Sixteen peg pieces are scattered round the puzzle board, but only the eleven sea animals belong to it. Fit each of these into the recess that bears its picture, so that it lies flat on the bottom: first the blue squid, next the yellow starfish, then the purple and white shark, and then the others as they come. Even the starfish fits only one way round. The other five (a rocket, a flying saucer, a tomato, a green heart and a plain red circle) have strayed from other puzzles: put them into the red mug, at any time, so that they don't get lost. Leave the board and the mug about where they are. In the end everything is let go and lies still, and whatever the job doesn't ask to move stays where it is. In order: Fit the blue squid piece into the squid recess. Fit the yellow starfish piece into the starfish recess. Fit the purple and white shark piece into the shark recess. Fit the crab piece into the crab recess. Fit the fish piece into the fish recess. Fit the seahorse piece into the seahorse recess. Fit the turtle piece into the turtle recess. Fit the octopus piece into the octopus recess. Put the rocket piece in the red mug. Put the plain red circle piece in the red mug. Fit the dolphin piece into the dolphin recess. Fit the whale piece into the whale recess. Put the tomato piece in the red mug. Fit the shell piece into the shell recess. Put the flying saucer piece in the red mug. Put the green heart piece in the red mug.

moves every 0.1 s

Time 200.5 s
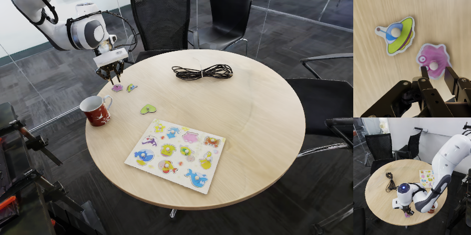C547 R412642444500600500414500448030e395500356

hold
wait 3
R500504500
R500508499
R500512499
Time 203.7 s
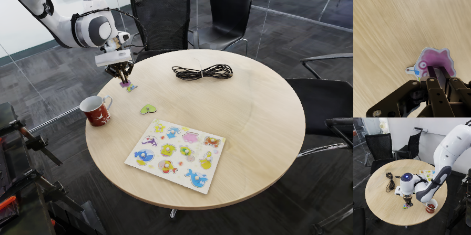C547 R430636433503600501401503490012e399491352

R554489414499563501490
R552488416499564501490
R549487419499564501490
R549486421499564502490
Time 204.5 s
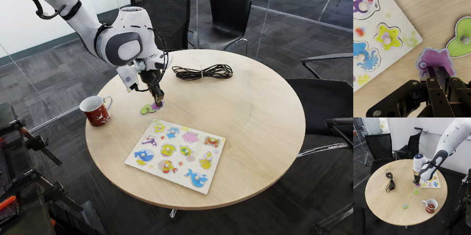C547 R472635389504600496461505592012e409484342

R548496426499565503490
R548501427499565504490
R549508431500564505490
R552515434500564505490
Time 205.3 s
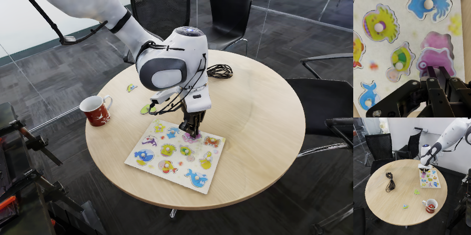C547 R504639353498600495560505580012e422494331

R499519500501512504490
R495512503501508504490
R493507502501506504490
R493503501501505504490
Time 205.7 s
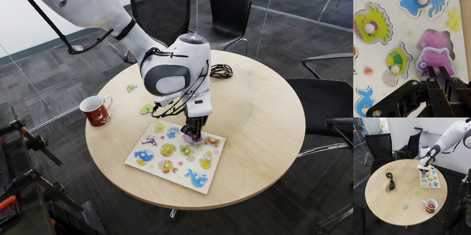C547 R505643353498600495563505577012e422498331

R492502500501505504490
R492502500501505505490
R491502499501505505490
R493502499501504504490
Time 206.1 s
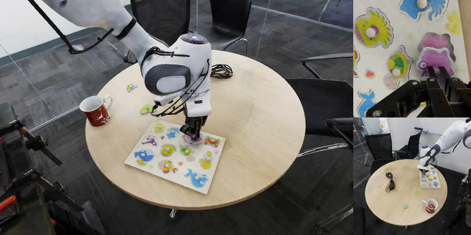C547 R504643353497600495565506576012e422498331

R496502499501503502490
R498501499
hold
hold
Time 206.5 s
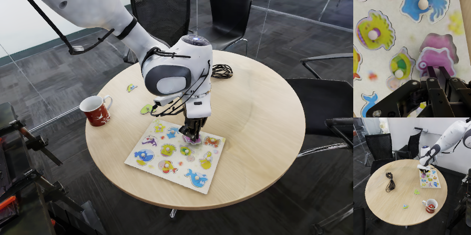C547 R503643353495600495567507574012e423498331

hold
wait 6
R499499501
R497499503
R495499506500501500490
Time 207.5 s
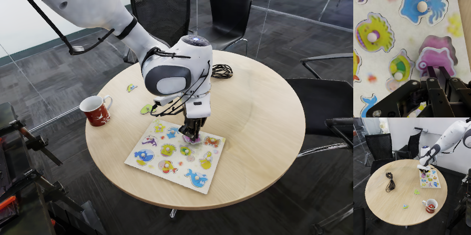C547 R503643354494600496567507574012e423498331

R492498509
R492498509500502500490
R492497508
R494499505
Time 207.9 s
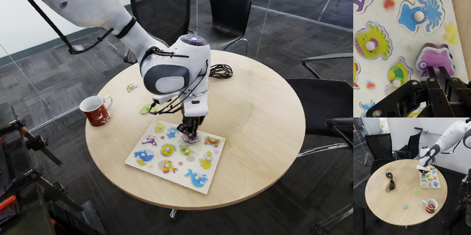C547 R501644356494600497567506574012e423498331

R495502502
R496504500
R497506499
R497508499
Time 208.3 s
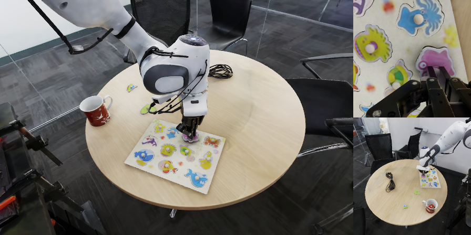C547 R501644356493600497568507573012e422499331

R498509500
R499509500
R500508501
R502506501
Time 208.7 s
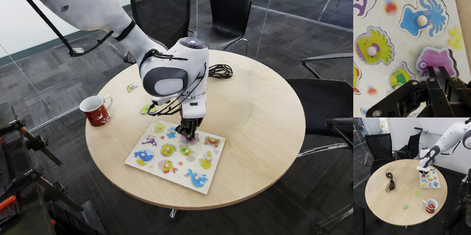C547 R500646356493600497568507573012e423499331

R503505502
R504504502
R504503502
R504503501
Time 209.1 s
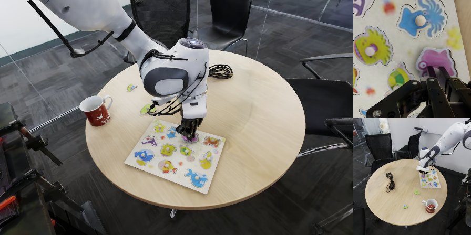C547 R500646356493600497568507573012e423500331

R503503501
R503503501
R502503500
R501503500500501498490
R501503499501501497490
R500503499501501496490
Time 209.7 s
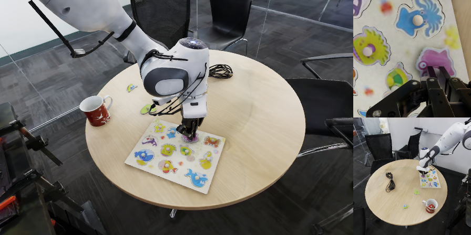C547 R501646357494600497568506573012e423500331

R498503498501500496490
R496503498501500497490
R495502498
R495500498
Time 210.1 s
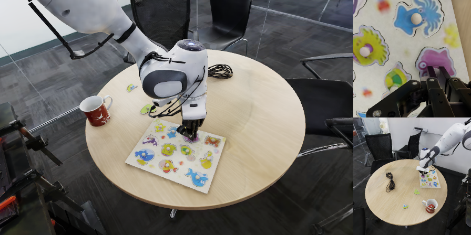C547 R501647357496600498569504572012e423501331

R494500498
R494500498
R494500498
R494500498
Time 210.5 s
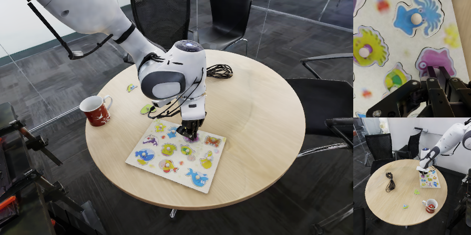C547 R502647357498600499569502572012e422500332

R494499498
R494499498
R494499498
R496499499
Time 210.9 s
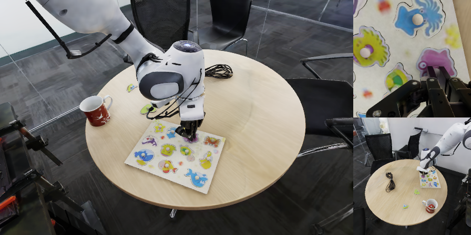C547 R500647356498600499569502572012e422500332

R498499499
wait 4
R502499500
R504499499
R506499499
R507499499
R508499499
R508499499
R508499499
R508499499
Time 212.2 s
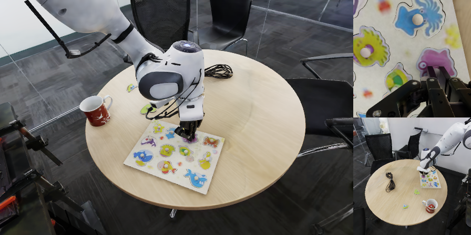C547 R500647356497600499569503573012e422499332

R508499499500500500518
R509500499500500499518
R509500500500500499518
R507501501500500499509
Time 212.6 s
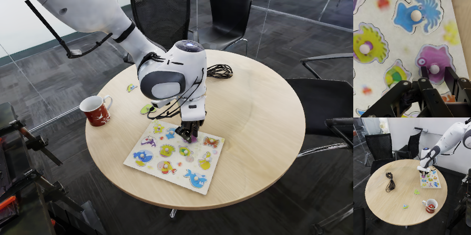C547 R501646356496600499569503572030e423499331

R504502502
R502503501
R501503500
R501503500
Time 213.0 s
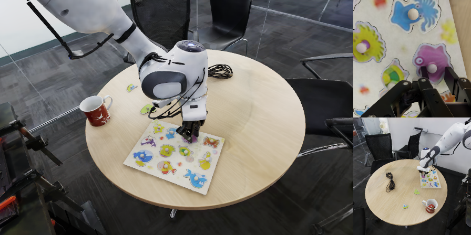C547 R502647356497600499569503573030e423500331

hold
hold
hold
R500497500
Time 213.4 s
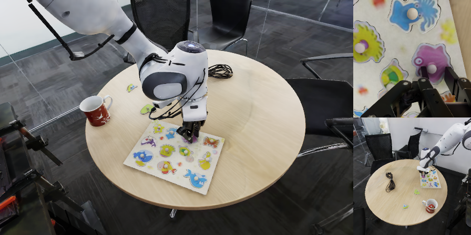C547 R502647356497600499569503573030e423501331

R500495500
R499489500
R499483500
R498475500
R497468500
R494465499
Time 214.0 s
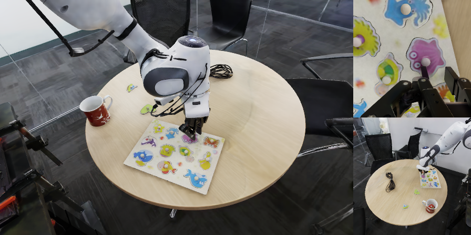C547 R505643357499600499569501573030e423499331

R489464497
R484472499499498502500
R480480501499496502500
R466487517499487502500
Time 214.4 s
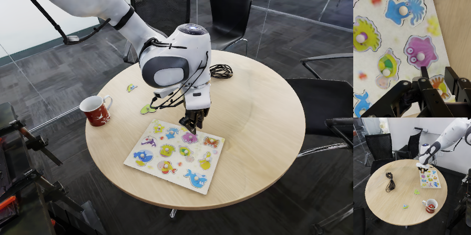C547 R505637358499600500568501573030e422494331

R454491532499478502500
R441492551499468501500
R433491564500462500500
R429490569501459499500
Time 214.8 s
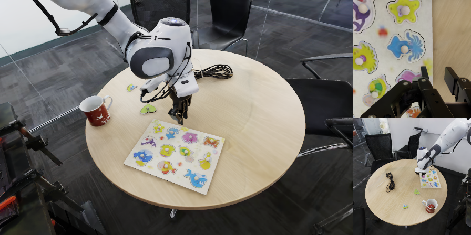C547 R491638374498600498541503591030e416491337

R428489569501457499500
R430488567501457499500
R432488565501456500500
R434490565502456500500
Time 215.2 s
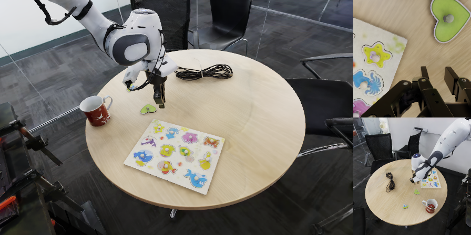C547 R471637397499600497498503600030e408489345

R435491565502456500500
R436495566502456500500
R438499568502456499500
R439505571502456499500
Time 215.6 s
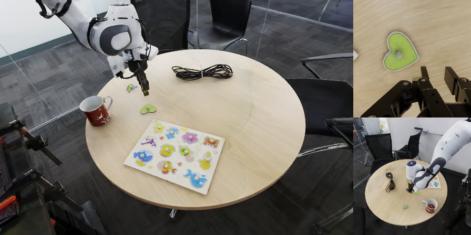C547 R451637417500600498455501589030e401490350

R440512572501456500500
R446516566501460500500
R454517560501464500500
R470514543501474500500
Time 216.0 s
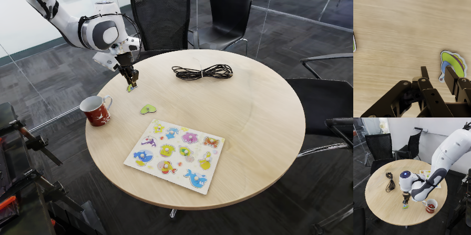C547 R434640435500600499424501565030e395496356

R483510529500483500500
R494506516500491500500
R498502509500495501500
R498501505500497501500
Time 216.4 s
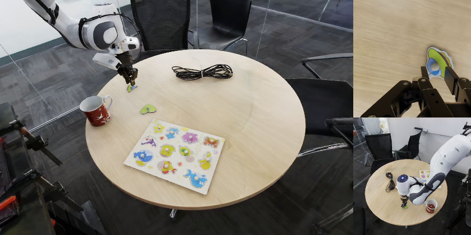C547 R431642440501600499418501558030e394501357

R497500504
R496499503
R496499503
R496499502
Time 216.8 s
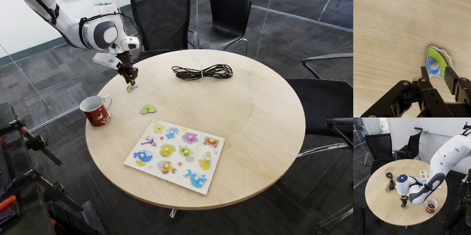C547 R431642440501600499418501557030e394502357

R497500502
hold
hold
hold
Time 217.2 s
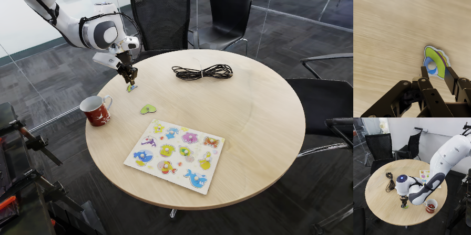C547 R431642441500600499417500556030e394502357

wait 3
R500503500
R500507500
R500512500
R500515500
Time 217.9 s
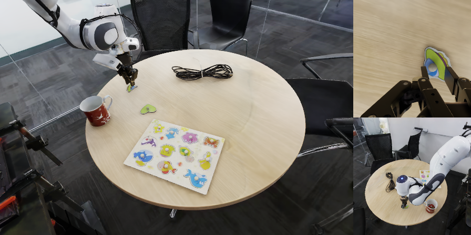C547 R431643441499600499417500556030e394503357

R500514501
R501512501
R501507502
R501504503
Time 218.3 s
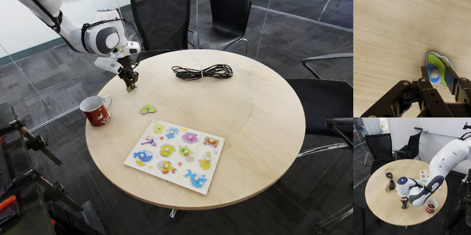C547 R430647440499600499417500556030e394507357

R501502503
R501501502
hold
hold
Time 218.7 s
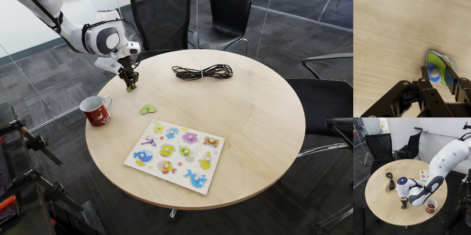C547 R431647441499600499417500556030e394507357

hold
hold
R500500501500500499470
R500500501500500499470
R500500501500500499473
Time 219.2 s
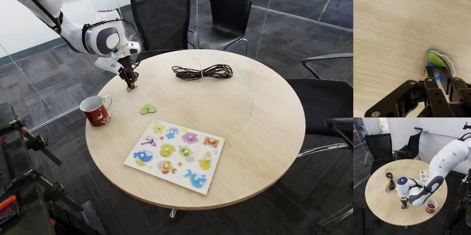C547 R431647441499600499417500556016e394507357

R500500501500500499484
R500498501500500499487
R500496500500500500487
R501484500500500500487
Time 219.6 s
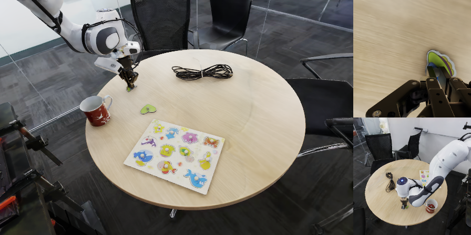C547 R430647441500600499417500556013e394507357

R501473499
R501458498
R499446495
R490439479
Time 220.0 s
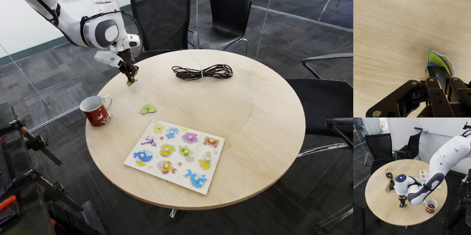C547 R432639444501600502417500556013e394501357

R482436464
R468439438497500501490
R458442418
R450454400
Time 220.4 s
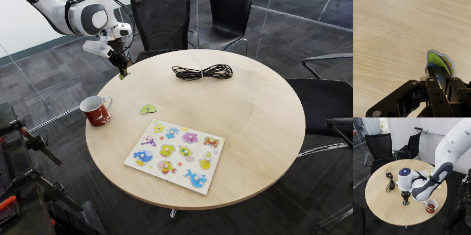C547 R427625436501600501416500554013e392483353

R446464388498502501490
R444474382498503501490
R444480383499503501490
R452484398499503500490
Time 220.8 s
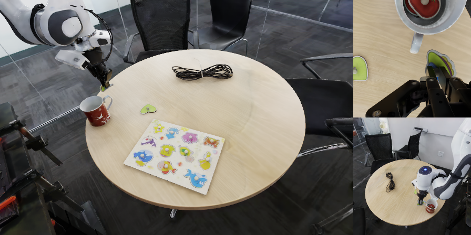C547 R413622409500600500416500553013e389465346

R460486413500503500490
R473489440500503499490
R483492461500503499490
R491491477500503499490
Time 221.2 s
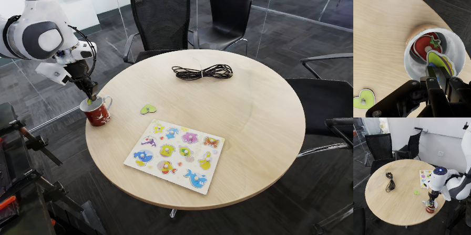C547 R405623393499600499416500554013e387459343

R496490486501503499490
R498489489501503498490
R499489489501503498490
R498489489500503499490
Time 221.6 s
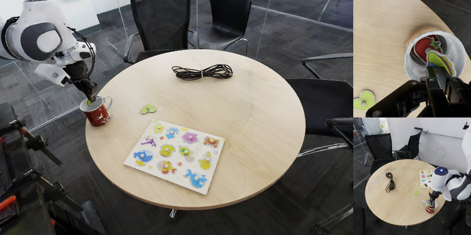C547 R405623393499600499416500554013e386459343

R498489489500503499490
R498490490
R498492492
R498495495
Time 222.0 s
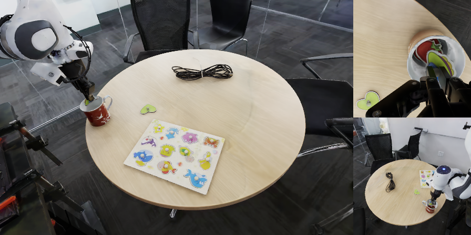C547 R405620390500600499417501556013e385457342

R499499498
hold
R501503501
R501503502
R501503502
R501503502
R501503502
R501503502
R501503502
R501503502
R502505504
R504506507
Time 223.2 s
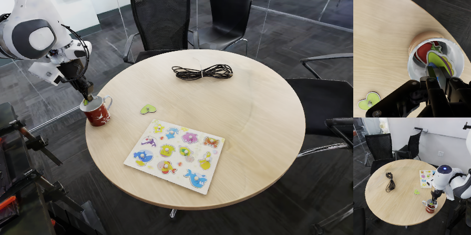C547 R405620390500600499417501556013e385456341

R504510506
R503513504
R502518503
R502521502
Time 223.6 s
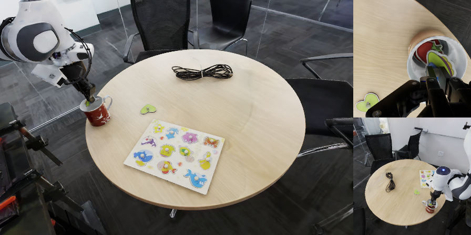C547 R405623390500600499417501556013e386459343

R502523502
R502523502
R501522503
R501520503
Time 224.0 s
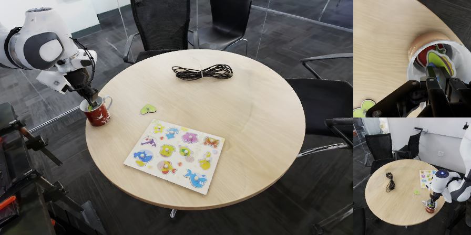C547 R405628390500600499417500556013e387463346

R500515501
R499511498
R500507498
R500504499
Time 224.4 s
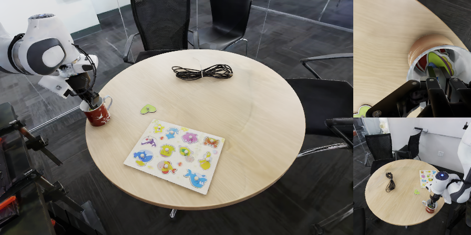C547 R405632389500600499417500556013e387466348

hold
hold
hold
hold
R500500501500500500514
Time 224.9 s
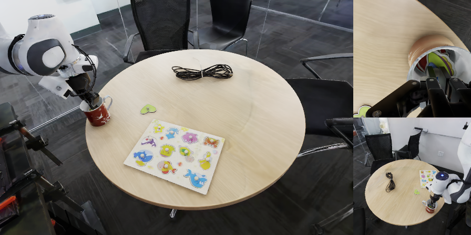C547 R405632389500600499417501556013e387466348

R500500501500500500508
R500498501500500500508
R500496501
R500492500
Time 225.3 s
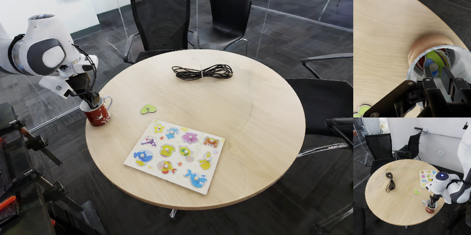C547 R405632390500600499417501556021e387466348

R500488500
R500474499500500500509
R500460499500500500509
R506456498499500500507
R511456495
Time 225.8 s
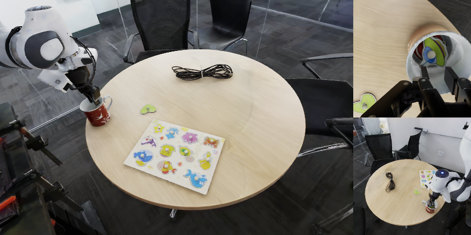C547 R407626393502600501417501556030e387463346

R532467496
R551479498
R571495502498499503500
R582508508499499503500
